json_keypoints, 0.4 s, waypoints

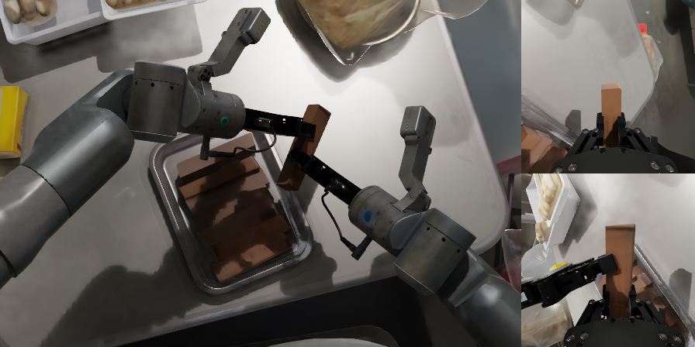R 407 -80 133, 66 44 -61, -33 -56 -76, 21. L 450 -83 140, 0 -69 -72, -38 -67 64, 15. Camera 125 20 1210, 25 -4 -97, -14 -99 0
{"right": {"points": [328.1, -133.4, 206.1, 413.8, -69.0, 148.4, 400.3, -91.8, 117.4]}, "left": {"points": [449.8, -0.3, 226.4, 442.9, -95.0, 151.0, 456.1, -71.8, 128.7]}}

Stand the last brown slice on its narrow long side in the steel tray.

{"right": {"points": [321.9, -136.1, 211.6, 410.8, -64.6, 163.3, 391.1, -98.9, 115.8]}, "left": {"points": [448.5, -1.1, 225.6, 441.9, -94.8, 149.3, 454.1, -73.5, 128.7]}}
